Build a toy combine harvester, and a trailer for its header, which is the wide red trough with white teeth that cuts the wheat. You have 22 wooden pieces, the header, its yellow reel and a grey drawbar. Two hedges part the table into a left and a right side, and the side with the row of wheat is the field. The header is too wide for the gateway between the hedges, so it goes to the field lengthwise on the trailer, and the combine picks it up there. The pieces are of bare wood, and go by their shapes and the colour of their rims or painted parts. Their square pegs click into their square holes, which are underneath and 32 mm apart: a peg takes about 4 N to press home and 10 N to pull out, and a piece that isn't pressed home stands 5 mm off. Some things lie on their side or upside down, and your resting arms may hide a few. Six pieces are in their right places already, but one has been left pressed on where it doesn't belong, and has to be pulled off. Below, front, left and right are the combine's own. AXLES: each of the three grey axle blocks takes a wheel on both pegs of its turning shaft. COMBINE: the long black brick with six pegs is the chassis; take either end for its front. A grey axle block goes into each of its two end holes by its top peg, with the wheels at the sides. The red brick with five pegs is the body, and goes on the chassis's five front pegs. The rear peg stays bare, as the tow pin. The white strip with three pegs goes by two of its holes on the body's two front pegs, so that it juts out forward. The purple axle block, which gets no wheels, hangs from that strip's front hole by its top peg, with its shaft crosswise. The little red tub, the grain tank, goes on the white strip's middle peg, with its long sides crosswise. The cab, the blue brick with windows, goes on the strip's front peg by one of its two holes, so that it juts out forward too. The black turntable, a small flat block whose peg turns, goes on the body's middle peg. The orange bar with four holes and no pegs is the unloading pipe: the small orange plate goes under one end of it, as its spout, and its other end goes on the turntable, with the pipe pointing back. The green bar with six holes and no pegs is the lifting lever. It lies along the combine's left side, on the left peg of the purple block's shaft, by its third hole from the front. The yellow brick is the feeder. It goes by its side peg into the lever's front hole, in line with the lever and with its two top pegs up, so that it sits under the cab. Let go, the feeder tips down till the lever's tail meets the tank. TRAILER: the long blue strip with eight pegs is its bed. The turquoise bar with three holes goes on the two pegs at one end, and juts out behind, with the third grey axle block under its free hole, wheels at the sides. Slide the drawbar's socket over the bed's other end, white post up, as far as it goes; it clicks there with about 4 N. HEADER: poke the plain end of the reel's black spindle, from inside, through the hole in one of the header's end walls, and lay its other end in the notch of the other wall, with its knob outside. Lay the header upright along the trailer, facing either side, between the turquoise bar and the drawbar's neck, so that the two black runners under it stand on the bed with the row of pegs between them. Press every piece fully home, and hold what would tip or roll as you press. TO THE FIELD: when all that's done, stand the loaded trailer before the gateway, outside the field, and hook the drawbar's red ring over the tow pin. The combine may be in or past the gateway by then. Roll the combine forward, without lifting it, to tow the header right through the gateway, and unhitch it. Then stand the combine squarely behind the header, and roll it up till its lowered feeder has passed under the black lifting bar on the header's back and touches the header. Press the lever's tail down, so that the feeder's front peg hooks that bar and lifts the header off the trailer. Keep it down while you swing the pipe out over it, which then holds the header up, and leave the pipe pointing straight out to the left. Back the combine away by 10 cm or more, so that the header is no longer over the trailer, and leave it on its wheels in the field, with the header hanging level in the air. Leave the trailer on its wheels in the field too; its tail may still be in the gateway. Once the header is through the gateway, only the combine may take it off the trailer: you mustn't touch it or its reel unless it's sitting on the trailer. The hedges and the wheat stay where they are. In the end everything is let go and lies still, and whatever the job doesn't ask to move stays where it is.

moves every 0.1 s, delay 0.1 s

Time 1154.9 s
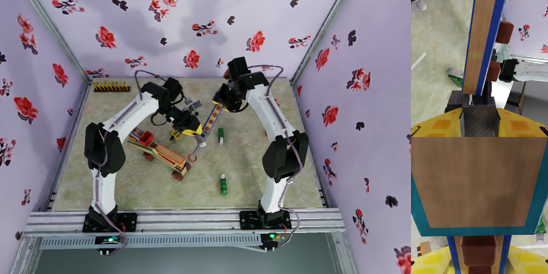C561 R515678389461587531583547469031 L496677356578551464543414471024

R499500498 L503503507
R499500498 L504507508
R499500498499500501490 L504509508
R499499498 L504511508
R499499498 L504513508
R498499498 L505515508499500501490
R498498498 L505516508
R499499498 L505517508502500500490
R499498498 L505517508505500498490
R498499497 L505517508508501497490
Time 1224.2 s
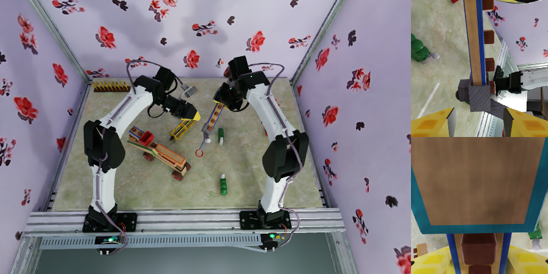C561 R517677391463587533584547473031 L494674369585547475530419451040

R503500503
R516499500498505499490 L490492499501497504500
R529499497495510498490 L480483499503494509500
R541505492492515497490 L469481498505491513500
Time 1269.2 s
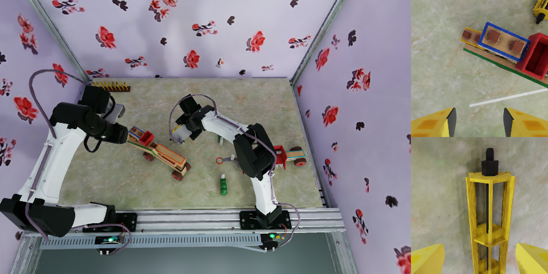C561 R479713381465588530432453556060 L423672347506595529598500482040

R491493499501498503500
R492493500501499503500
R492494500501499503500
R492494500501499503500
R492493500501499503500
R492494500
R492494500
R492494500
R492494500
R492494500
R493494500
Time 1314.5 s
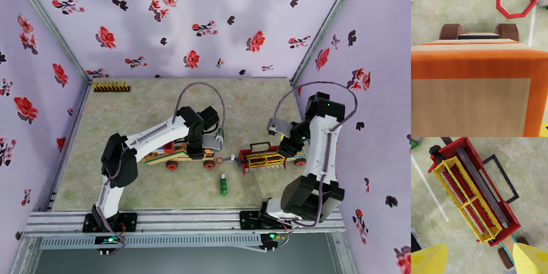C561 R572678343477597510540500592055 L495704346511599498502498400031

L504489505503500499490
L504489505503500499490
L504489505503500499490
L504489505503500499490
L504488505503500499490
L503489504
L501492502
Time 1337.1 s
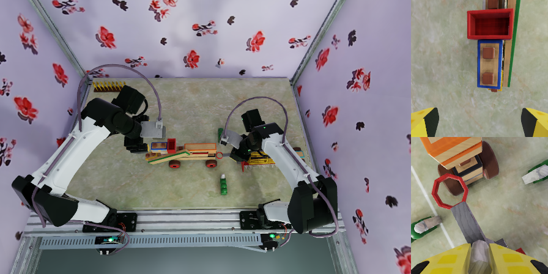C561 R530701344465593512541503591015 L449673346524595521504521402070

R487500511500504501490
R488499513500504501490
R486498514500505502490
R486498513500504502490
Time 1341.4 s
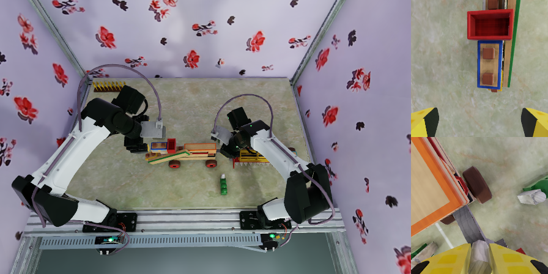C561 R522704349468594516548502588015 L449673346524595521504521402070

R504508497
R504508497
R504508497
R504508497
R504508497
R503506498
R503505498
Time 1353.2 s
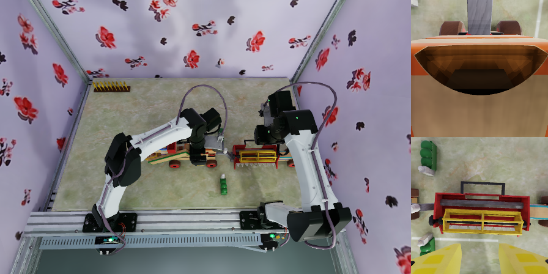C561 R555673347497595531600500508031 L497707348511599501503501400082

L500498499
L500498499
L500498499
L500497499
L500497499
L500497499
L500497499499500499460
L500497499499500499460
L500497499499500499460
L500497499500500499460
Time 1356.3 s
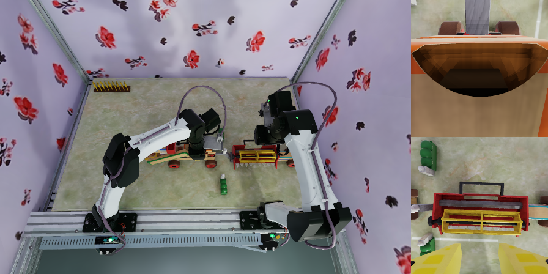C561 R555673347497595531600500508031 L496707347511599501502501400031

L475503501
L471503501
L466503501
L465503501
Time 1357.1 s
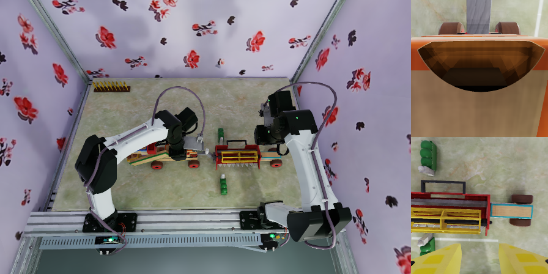C561 R555673347497595531600500508031 L477707346512599501504500400032

L462503501
L461503502
L461502502500503501490
L461502502500503501490
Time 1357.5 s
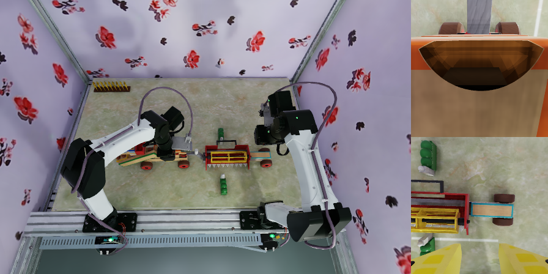C561 R555673347497595531600500508031 L465707346512599501505500400032

L461503502500503501490
L461503502501503501490
L461503502501504502490
L461503502500504502490
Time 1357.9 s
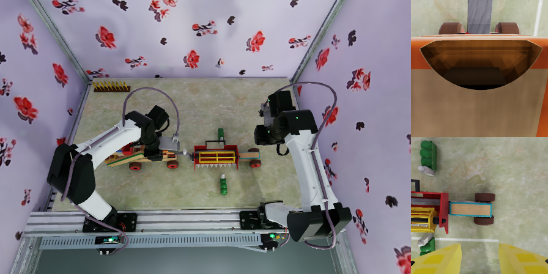C561 R555673347497595531600500508031 L453707346512599500506500400032

L461502502500504502490
L461503502500505502490
L460503501500505502490
L460503501500505502490
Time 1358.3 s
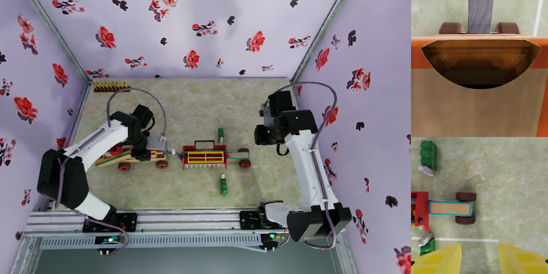C561 R555673347497595531600500508031 L441707345512599500507499400032

L460503501500505502490
L460503501500506502490
L463503501501506502490
L467503501501506502490
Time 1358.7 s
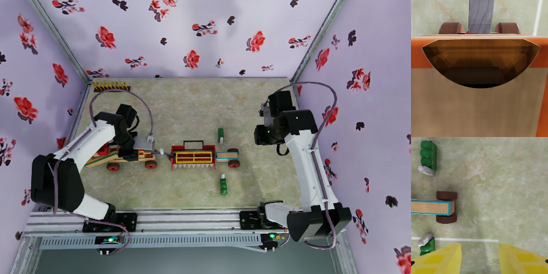C561 R555673347498595531600500508031 L428707345513599500507499400032

L475503501501506502490
L480502501500506502490
L482502502500506502490
L486502502500505502490
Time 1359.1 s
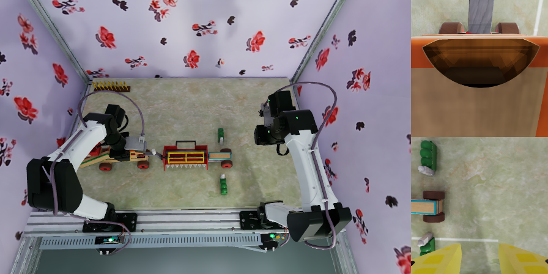C561 R555673347498595531600500508031 L422707345513599500507499400032

L487502502500505502490
L487502502501505502490
L486502502501505502490
L488502502501504502490
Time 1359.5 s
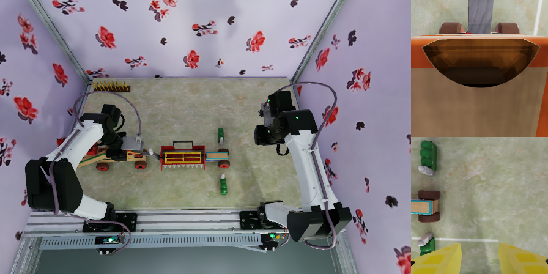C561 R555673347498595531600500508031 L419707345513599500506499400032

L488502502500504502490
L488502502500504502490
L487502502500504502490
L490502503501504501490
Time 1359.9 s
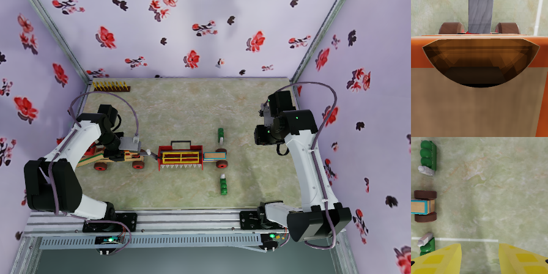C561 R555673347498595531600500508031 L417707345513599500506500400032

L493502503501504502490
L495502503500504501490
L495502502500504501490
L496502502500504501490
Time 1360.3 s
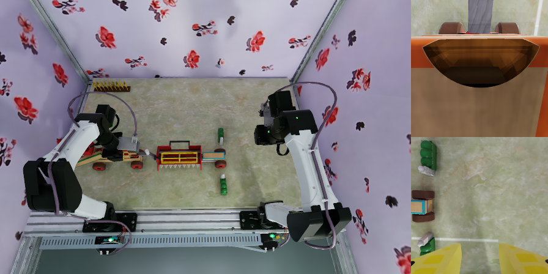C561 R555673347498595531600500508031 L416707345513599500505500400032

L496502503501504501490
L496502503501503501490
L496502503500503502490
L496502502500503502490
L496502502500503501490
L496502503500503501490
L496502503500503501490
L496502503501503502490
L498501502500502501490
L500500500500500500490
L500500500500500500540
L500500501500500500540
L500500501500500500532
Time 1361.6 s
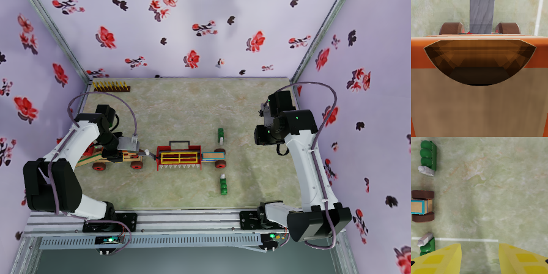C561 R555673347498595531600500508031 L416708345513599501505500400068

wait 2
L499500498
L499500498
L498493498
L497486498
L496476498
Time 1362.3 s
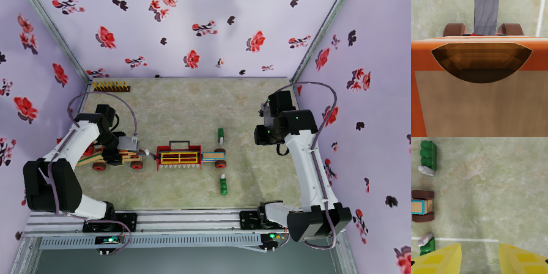C561 R555673347498595531600500508031 L416708346513599502505501400070

L495467498
L493462497
L493461494
L493463491496501500500
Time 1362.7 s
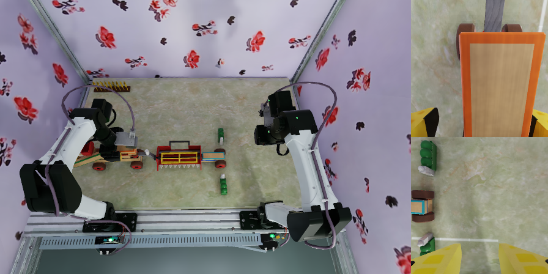C561 R555673347498595531600500508031 L416700347513599504506503400070

L493463490496501500500
L504463491495499502471
L515462493494496504471
L528473494493493506484
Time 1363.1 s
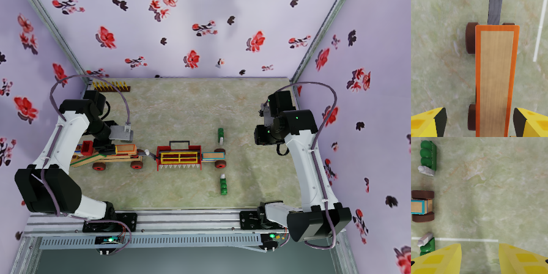C561 R555673347498595531600500508031 L415688348513599505507504400049

L537487493491490508500
L533501493489487509500
L529508495491485510500
L525508497495485510500
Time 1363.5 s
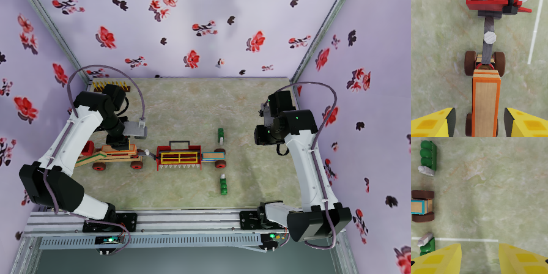C561 R555673347498595531600500508031 L431684347510600501511500401041

L522508498497486510500
L518507501499488509500
L512510504500489508500
L508511506501491507500
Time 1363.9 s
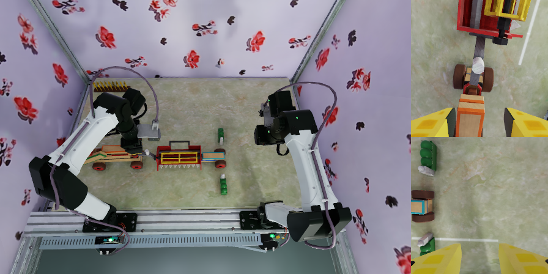C561 R555673347498595531600500508031 L438686344505600499519498402041

L505512507501493506500
L503513506500495506500
L502515504499496506500
L503515504499497506500
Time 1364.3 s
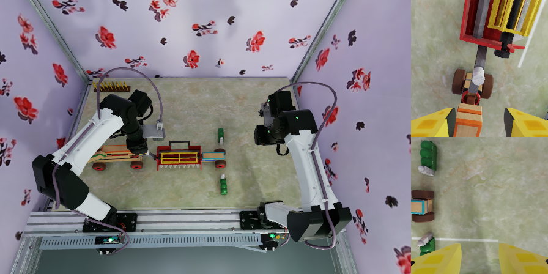C561 R555673347498595531600500508031 L442687345503600501525500403041

L503515503500497506500
L503514504500497506500
L501512504500498505500
L499509505500498505500
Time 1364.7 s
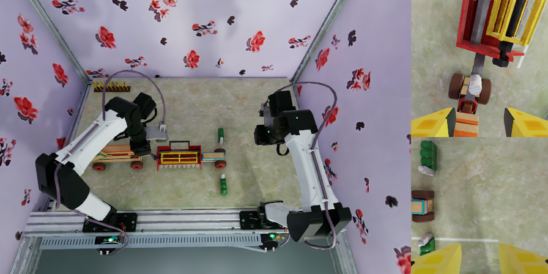C561 R555673347498595531600500508031 L444689345503600501526500404041

L497509504499499505500
L496508504499499505500
L496508503499499505500
L496508503499499505500
L496508503499500505500
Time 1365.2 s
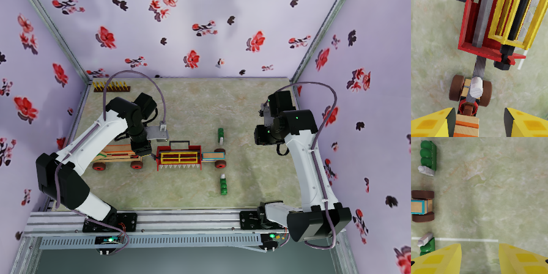C561 R555673347498595531600500508031 L444690345503600502527501404041

L496507503499500505500
L497507503499500505500
L496507503499500505500
L496507503499500505500
L496507503499500505500
L496507503499500505500
L496507503499500505500
L497506503499500505500
L498504502499500503500
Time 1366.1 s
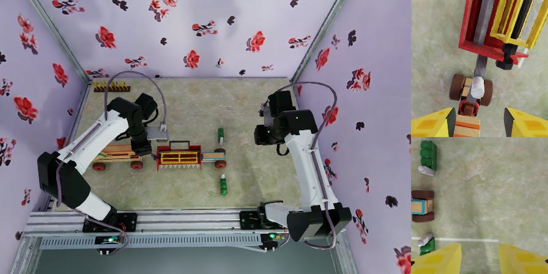C561 R555673347498595531600500508031 L443691345500600501527501404041

hold
hold
hold
L500508501
L499516501
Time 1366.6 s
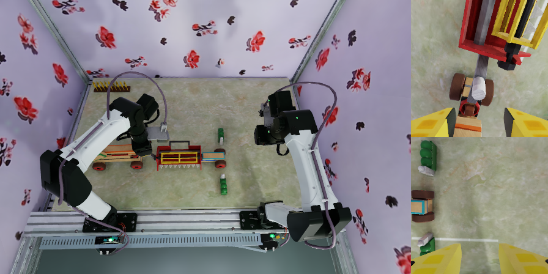C561 R555673347498595531600500508031 L443692346499600500527501404041

L499523501
L499522502
L500518504
L501512505
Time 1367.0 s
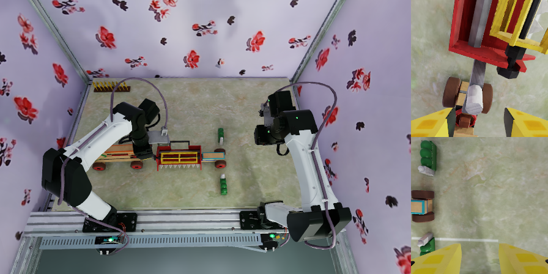C561 R555673347498595531600500508031 L443699345498600499527499404041

L501510505
L501509504
L500511503
L499511502
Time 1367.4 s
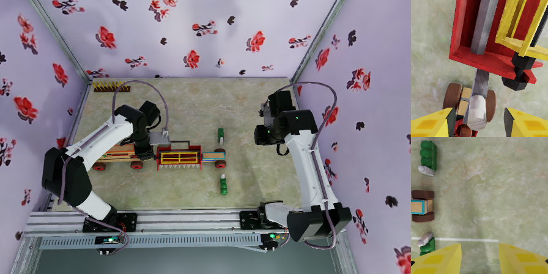C561 R555673347498595531600500508031 L443701345499600500527500404041

L499510502
L499510502
L500507502
L500505501
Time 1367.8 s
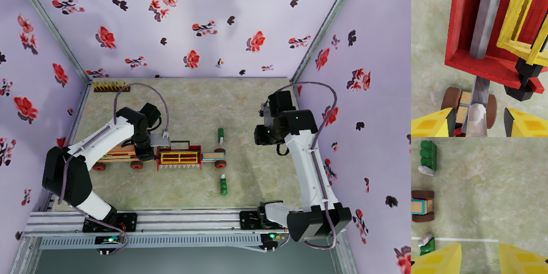C561 R555673347498595531600500508031 L443704345499600500527500404041

L499503501
L499502501
L498502500
hold
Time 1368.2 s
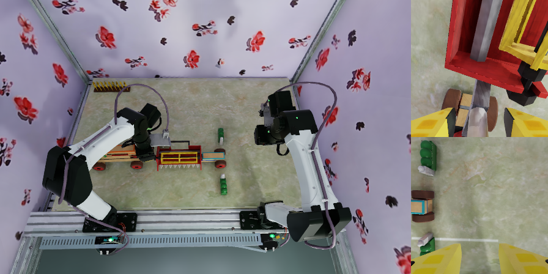C561 R555673347498595531600500508031 L443705346499600500527501404041

L499501500
L499501500
hold
L498501500
L498501500
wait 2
L499501500500501501460
L499501500500501501460
L500501500500501500483
L499501500500500500487
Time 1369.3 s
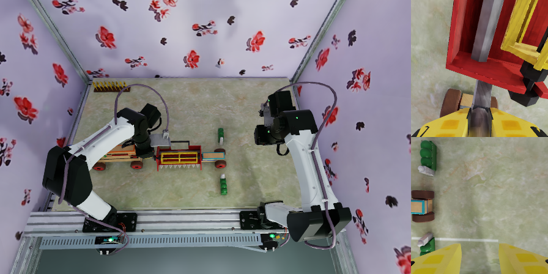C561 R555673347498595531600500508031 L443705345499600500527501404014

L499501500500501500487
L500501500500501500487
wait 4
L498498500500500501490
L497496500
L497492500500500503490
L497488500500500505490
L497484500500500506490
L496481500500500507490
L496484499500499506490
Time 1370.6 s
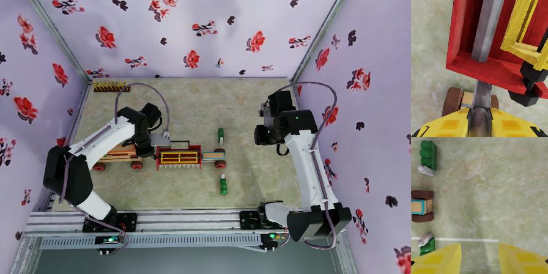C561 R555673347498595531600500508031 L443704346497600501527501404014

L497487499500499505490
L497492498500499503490
L497494499
L497495499
